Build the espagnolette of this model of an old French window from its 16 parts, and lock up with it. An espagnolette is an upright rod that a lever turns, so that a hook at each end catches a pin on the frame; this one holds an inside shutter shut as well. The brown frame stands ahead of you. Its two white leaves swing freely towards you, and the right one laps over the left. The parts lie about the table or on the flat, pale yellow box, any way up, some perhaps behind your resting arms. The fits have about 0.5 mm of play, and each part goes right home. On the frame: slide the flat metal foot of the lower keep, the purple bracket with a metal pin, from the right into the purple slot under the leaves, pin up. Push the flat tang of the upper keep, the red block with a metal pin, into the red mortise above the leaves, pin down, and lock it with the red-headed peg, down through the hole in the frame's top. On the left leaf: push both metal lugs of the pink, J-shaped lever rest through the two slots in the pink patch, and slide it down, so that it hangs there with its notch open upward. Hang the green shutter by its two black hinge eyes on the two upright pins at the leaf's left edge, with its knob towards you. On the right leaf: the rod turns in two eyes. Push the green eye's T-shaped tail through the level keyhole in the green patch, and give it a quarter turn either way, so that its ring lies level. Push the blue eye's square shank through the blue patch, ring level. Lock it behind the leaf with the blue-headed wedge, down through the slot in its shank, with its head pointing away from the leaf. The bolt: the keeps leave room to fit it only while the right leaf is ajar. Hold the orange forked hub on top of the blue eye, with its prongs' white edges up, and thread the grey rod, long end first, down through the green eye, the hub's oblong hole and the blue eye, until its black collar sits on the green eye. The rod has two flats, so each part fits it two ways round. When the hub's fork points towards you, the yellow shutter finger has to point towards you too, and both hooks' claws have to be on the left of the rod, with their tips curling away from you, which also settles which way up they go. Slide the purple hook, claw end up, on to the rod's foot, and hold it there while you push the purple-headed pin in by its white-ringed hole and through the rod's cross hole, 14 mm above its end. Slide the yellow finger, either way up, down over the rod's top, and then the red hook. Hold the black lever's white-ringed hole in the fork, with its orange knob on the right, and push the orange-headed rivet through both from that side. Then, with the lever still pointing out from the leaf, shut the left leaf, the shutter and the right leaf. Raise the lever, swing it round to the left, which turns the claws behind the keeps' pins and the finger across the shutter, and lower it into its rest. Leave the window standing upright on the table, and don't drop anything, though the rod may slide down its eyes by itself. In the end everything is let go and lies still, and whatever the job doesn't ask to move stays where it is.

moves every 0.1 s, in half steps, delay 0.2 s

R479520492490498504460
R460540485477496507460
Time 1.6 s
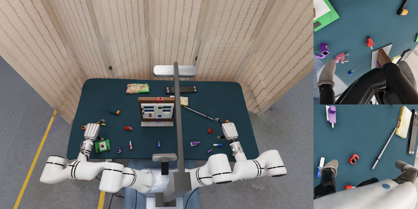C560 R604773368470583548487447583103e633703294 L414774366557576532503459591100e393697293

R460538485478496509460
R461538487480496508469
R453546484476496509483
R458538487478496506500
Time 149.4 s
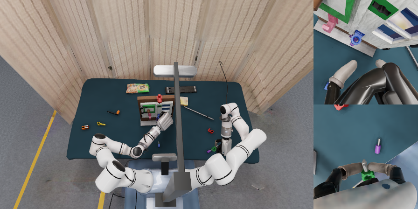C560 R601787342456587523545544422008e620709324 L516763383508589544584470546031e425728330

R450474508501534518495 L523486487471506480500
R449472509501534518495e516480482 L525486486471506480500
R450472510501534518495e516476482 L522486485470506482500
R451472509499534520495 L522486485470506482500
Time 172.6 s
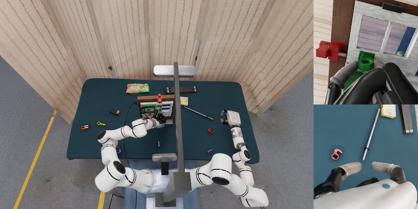C560 R614771388470585544515459590017e613736263 L508754395494499600525597503024e434731333

L497502500502500463490
L499502499500498462490e463528436
L497502500500498462490e468520438
L497502500502500463490
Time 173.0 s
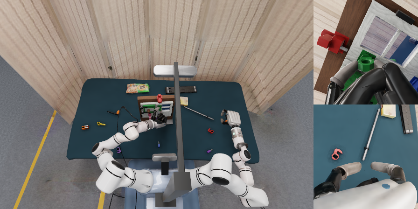C560 R614771388470585544515459590018e613736263 L508754395494499600550587504024e426740319

L497502500500498462490
L497502500499498460490
L497502500499498460490e473494468
L497504500499498460490e468482483
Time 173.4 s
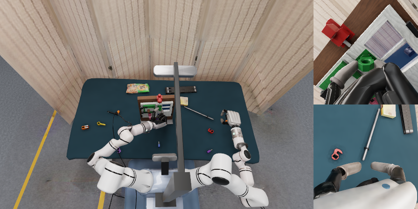C560 R614771388470585544515459590018e613736263 L508754395495498600573569505024e421743307

L497504500500498462490
L497504503499498460490
L497502503491496460490
L499502501481496458490
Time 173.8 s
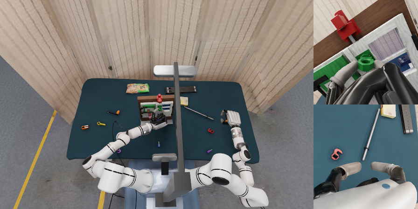C560 R614771388470585544515459590018e613736263 L508754395495496600586551507024e419743302

L499504501490498463490
L499504501500498462490
L499504501501498459490e546522485
L499504501498498459490e514504512
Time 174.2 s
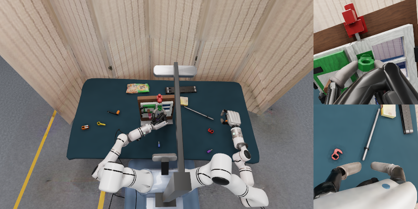C560 R614771388470585544515459590018e613736263 L508754395494500600597525506024e430753294

L500506503496500460490
L498506504497500476490
L498504504495500491490
L499506501
